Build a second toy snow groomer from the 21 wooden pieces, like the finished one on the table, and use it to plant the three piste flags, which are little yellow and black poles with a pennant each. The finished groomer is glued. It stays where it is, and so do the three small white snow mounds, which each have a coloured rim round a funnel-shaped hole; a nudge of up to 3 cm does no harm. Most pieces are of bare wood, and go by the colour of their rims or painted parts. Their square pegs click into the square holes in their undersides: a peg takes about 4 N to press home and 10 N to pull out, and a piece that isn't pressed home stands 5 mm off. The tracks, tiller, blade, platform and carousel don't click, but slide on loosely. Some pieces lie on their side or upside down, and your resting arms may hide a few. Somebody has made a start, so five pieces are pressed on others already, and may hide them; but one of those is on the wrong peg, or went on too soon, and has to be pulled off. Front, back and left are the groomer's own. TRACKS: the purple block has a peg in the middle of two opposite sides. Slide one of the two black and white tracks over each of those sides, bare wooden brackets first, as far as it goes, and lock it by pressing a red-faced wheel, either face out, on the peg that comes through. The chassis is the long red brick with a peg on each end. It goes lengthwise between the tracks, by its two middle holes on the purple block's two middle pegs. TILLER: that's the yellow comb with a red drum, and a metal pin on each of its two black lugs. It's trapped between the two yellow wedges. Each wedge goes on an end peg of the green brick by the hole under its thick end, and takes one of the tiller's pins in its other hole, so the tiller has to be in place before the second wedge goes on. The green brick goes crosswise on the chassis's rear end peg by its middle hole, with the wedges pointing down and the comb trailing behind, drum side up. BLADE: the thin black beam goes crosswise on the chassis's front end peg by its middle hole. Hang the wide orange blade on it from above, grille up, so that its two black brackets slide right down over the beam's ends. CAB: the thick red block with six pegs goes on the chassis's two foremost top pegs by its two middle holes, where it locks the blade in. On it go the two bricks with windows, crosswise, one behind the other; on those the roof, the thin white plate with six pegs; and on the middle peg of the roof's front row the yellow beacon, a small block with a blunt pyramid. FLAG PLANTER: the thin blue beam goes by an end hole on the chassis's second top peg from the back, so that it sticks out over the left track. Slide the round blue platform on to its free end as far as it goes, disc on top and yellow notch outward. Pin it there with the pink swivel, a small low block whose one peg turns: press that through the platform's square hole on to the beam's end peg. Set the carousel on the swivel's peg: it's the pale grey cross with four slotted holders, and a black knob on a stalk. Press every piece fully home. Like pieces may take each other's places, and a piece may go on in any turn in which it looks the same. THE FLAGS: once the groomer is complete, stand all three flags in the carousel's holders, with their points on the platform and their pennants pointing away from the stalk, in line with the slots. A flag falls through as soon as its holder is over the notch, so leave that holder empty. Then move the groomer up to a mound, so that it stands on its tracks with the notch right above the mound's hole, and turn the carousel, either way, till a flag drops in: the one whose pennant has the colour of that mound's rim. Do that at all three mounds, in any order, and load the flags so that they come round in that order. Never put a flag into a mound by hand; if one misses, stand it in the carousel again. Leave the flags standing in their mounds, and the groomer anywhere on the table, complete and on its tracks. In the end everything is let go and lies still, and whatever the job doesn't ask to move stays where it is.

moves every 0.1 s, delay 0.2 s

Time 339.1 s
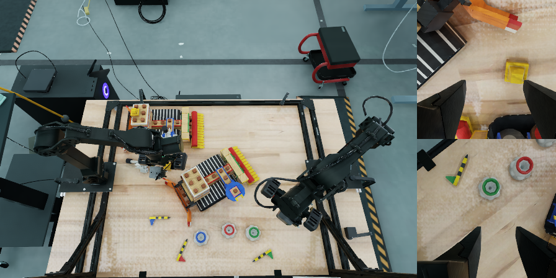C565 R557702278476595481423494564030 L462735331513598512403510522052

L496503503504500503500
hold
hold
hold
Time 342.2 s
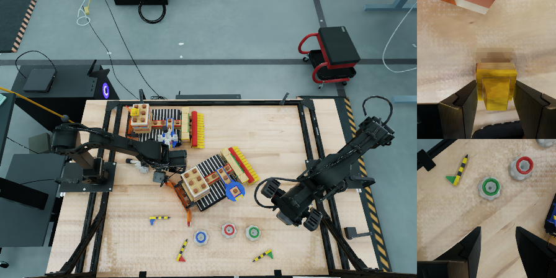C565 R557702278476595481423494564030 L460749337505597525402499522031

L501455498500502500490
L502447495500506500490
L503443491500509500490
L512443485500514499490
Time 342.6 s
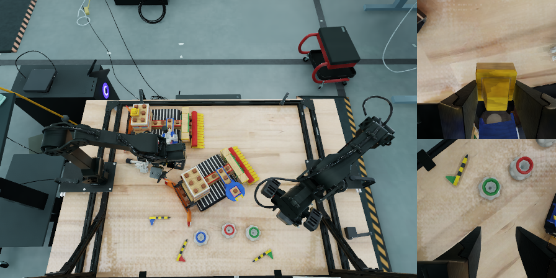C565 R557702278476595481423494564030 L460733336506597525403500524031

L518446481500518499490
L529455474500523499490
L536464469500526500490
L541477463500528500490
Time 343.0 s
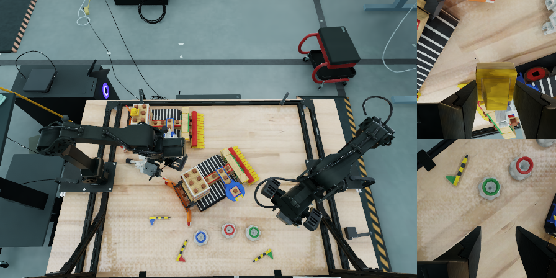C565 R557702278476595481423494564030 L465712330512597523410500544031

L542486460500528499490
L535496464501524500490
L528500467501521500490
L518507477501515500490
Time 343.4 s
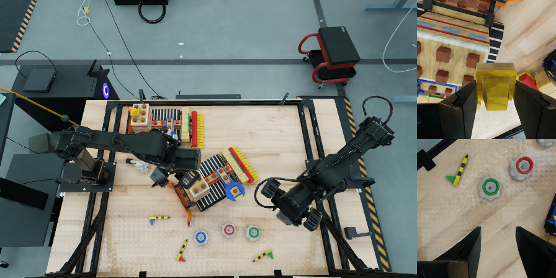C565 R557702278476595481423494564030 L481703315520597517433501574031

L511512483500510500490
L505509492500504500490
L502503497
hold
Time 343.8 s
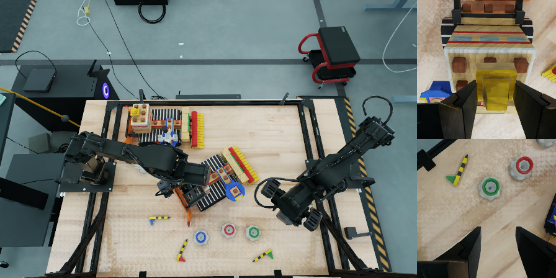C565 R557702278476595481423494564030 L487707307522597514449499586031

hold
L501502501
L501505502
L500504501
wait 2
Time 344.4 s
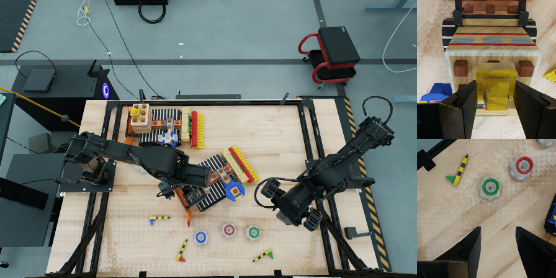C565 R557702278476595481423494564030 L488708307522597514449499586031

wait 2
L500502500500501499490
L499504500
L499505500
L499505500
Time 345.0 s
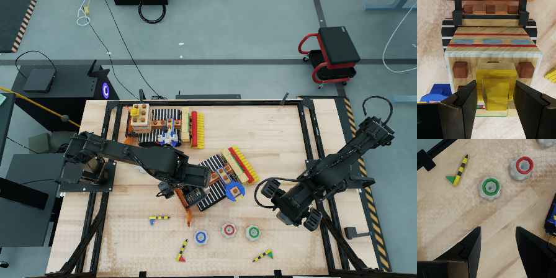C565 R557702278476595481423494564030 L488709307523597513449500586031

L500508500
L499511500
L498512500500500503490
L497513500500500504490
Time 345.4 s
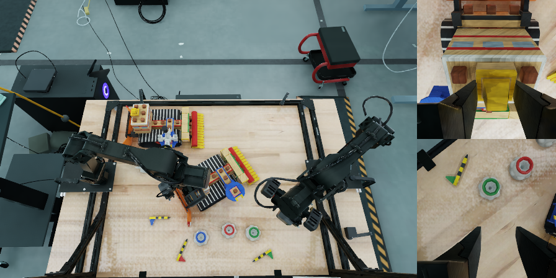C565 R557702278476595481423494564030 L488711307523596513450501586031

L498509500
L498506500
L499499500500500500490
L501492501500500499490
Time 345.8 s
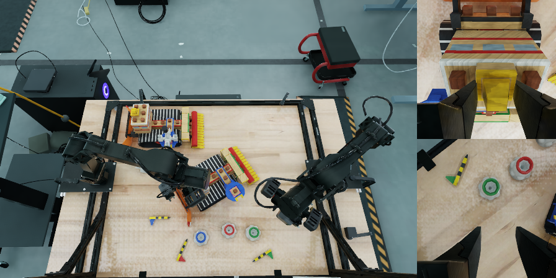C565 R557702278476595481423494564030 L488712307523596513450500586031

L501494500
L500497500
hold
hold
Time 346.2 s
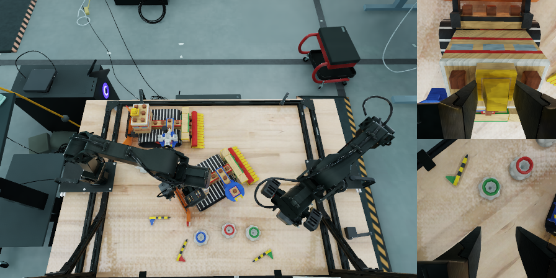C565 R557702278476595481423494564030 L487712307522597513449500586031

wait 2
L501500500
L500502500
L500502500500500499514
L500501500500500500506
L500501500500500500505
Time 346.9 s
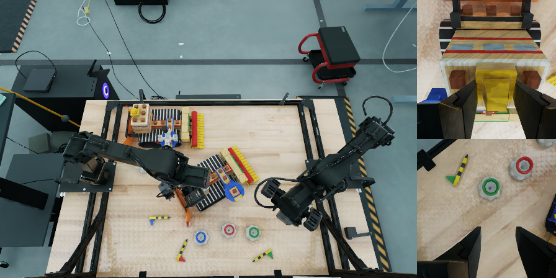C565 R557702278476595481423494564030 L487712307522597513450500586031

hold
L500502500
hold
hold
